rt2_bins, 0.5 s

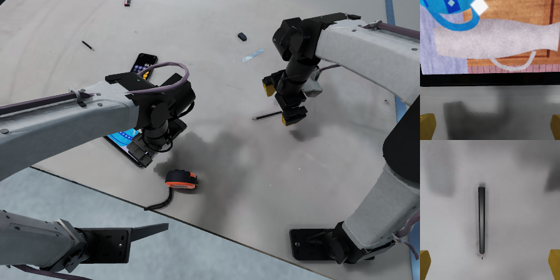R 374 -209 68, -3 -2 -100, -95 -31 3, 94. L 257 137 61, 8 16 -98, 77 -64 -4, 94. Camera 69 2 561, 37 -1 -93, -1 -100 1

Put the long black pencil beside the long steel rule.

0 129 130 125 129 130 124 0 128 125 125 128 130 130 0
